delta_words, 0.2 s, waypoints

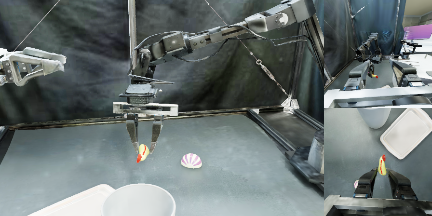R -43 361 646, -3 91 -42, -99 2 12, 24. L -193 137 574, 98 -11 17, 16 -5 -99, 62. Camera 454, 0 37 93, 100 0 0

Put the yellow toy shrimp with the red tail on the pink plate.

R left 50 down 6 near 49 cw 2 tipleft 1 close 24 L right 0
